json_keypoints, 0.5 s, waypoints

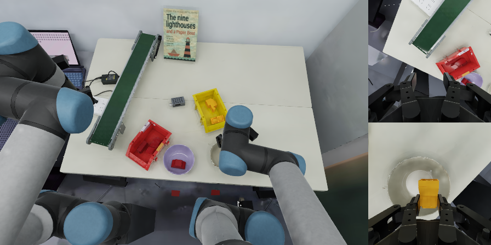R 267 -186 92, -14 -6 -99, -75 -64 14, 29. L 311 313 340, -5 -5 -100, 46 -89 3, 48. Camera 31 -18 931, 41 1 -91, 5 -100 1
{"right": {"points": [283.3, -179.0, 210.8, 285.2, -170.7, 88.7, 248.5, -201.9, 95.7]}, "left": {"points": [316.4, 319.4, 459.3, 326.5, 282.9, 340.5, 295.2, 343.2, 338.7]}}

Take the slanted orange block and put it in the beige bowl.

{"right": {"points": [280.1, -176.3, 186.3, 273.7, -179.5, 66.1, 258.4, -192.2, 68.9]}, "left": {"points": [316.5, 319.4, 459.3, 326.4, 282.9, 340.5, 295.2, 343.1, 338.7]}}
